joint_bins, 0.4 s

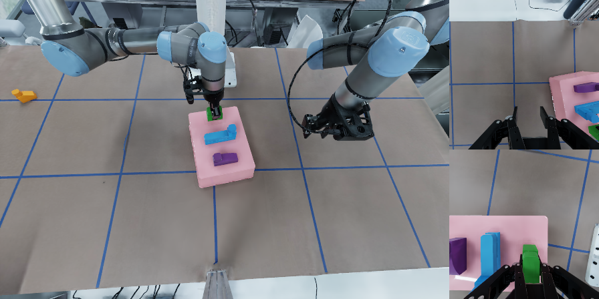R joints 28 -39 95 -104 109 150, 403 -1 146, 0 1 -100, -99 -16 0, 32. L joints -61 -125 -103 -70 -129 -39, 580 318 273, 0 -1 -100, -2 -100 1, 54. Camera 861 -12 789, -42 6 -91, 5 100 5

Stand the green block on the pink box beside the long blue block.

128 127 127 130 128 128 1 128 128 128 128 128 128 158
